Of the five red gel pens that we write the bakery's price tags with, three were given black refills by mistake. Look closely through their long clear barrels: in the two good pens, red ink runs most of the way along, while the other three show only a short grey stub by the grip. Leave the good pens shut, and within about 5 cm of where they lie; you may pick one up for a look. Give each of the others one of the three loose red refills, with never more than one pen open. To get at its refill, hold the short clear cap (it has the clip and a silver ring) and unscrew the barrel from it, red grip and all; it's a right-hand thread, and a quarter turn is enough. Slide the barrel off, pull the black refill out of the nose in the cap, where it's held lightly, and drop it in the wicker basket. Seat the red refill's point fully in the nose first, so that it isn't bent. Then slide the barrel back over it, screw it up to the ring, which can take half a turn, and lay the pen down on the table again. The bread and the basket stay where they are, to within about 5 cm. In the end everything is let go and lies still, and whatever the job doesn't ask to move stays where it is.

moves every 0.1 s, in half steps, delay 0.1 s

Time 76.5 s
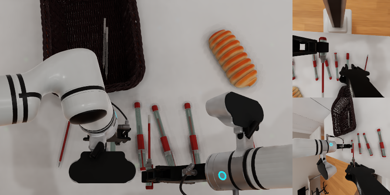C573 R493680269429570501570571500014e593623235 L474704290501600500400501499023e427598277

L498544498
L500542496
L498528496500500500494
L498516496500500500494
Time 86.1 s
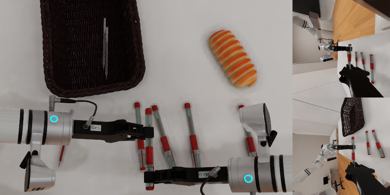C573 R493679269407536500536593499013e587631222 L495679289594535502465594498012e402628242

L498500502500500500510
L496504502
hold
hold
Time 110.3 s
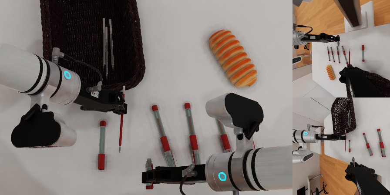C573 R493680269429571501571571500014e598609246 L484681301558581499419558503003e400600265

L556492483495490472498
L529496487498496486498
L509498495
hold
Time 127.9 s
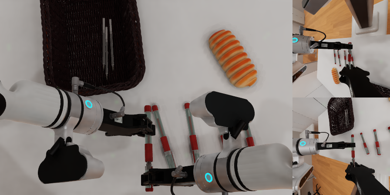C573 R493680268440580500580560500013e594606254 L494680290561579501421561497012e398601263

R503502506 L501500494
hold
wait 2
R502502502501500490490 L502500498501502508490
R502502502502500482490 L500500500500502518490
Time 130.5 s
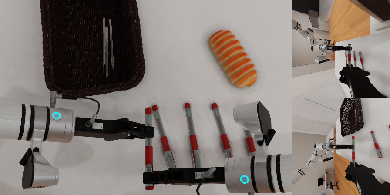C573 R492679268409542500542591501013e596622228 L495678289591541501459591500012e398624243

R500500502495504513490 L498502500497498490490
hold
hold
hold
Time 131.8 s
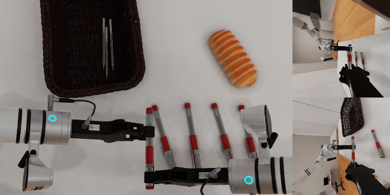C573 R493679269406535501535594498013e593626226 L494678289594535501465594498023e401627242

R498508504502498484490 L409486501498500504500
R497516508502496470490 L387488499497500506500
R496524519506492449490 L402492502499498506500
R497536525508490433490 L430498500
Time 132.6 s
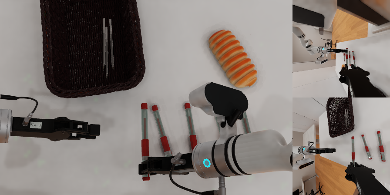C573 R492688273439579498579561500013e588604259 L470675289593538501462593498023e392620241

R489536529510486428490
R491550523508486433490
R490564519505488437490
R495576511503494455490
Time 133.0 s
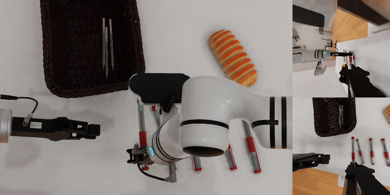C573 R491697279483599499598517508013e557598274 L470675289593538501462593498023e392620241

R492580503501496474490
R502560500501498488490
R500536498
R500516500500500500514
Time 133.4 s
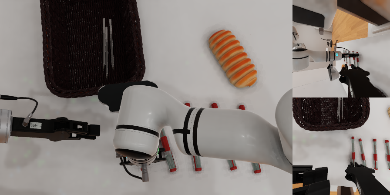C573 R491710280500600500599500510013e538604272 L470675289593538501462593498023e392620241

R502506502500500500513
R500502502500500500511
hold
hold
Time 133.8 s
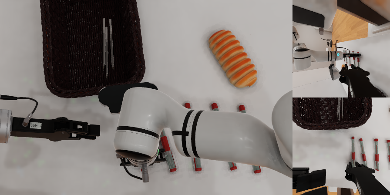C573 R491712280500600500599500510025e537605271 L470675289593538501462593498023e392620241

hold
hold
R500480502
R500460500
R500434502
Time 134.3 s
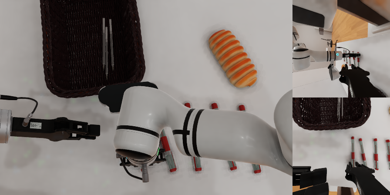C573 R491711280500600500599500510025e538604271 L470675289593538501462593498023e392620241

R500420504
R501434506
R502452504
R502476502
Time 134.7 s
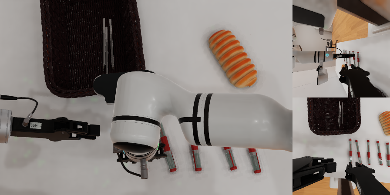C573 R490696280500600500599501510025e540596275 L470675289593538501462593498023e392620241

R500490504
hold
hold
hold
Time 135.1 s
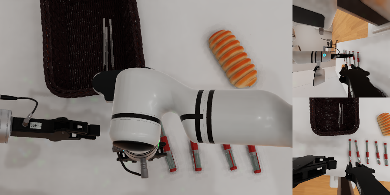C573 R491694280500600500599500510025e541594275 L470675289593538501462593498023e392620241

hold
hold
hold
hold
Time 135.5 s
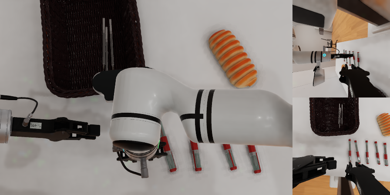C573 R491694280500600500599500510025e541594275 L470675289593538501462593498023e392620241

hold
hold
hold
hold
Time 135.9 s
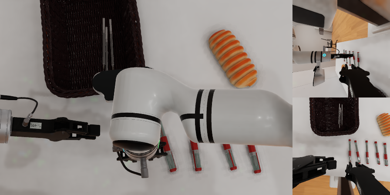C573 R491694280500600500599500510025e541594275 L470675289593538501462593498023e392620241

hold
hold
hold
hold
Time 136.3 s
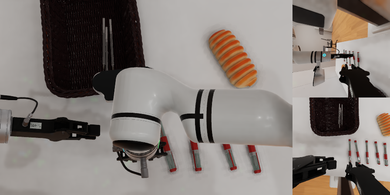C573 R491694280500600500599500510025e541594275 L470675289593538501462593498023e392620241

done
